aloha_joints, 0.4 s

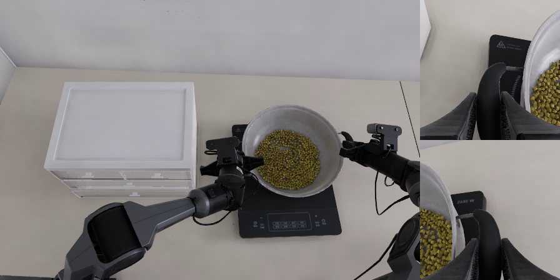R joints -22 101 -54 72 40 -84, 403 -372 126, 67 32 -68, 13 -94 -31, 20. L joints -62 117 -80 56 42 -109, 359 -45 120, 70 -6 -71, 13 -97 21, 21. Camera 3 2 935, 44 2 -90, 5 -100 0
[-1.075, 2.035, -1.390, 0.982, 0.739, -1.906, 0.21, -0.378, 1.771, -0.946, 1.248, 0.704, -1.471, 0.20]

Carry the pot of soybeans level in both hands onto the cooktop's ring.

[-1.077, 2.041, -1.382, 0.992, 0.755, -1.915, 0.00, -0.378, 1.784, -0.942, 1.247, 0.710, -1.462, 0.00]
